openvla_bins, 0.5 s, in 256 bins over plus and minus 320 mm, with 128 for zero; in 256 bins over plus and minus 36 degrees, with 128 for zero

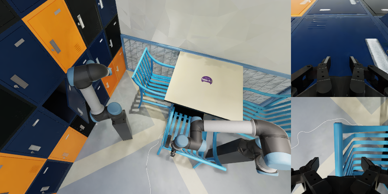R 224 411 1081, 0 49 87, 35 -81 46, 85. L -653 -234 1478, -50 26 82, -34 82 -47, 40. Camera 1270, 0 -49 -87

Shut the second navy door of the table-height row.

128 128 128 128 128 128 255 138 124 113 128 128 128 120
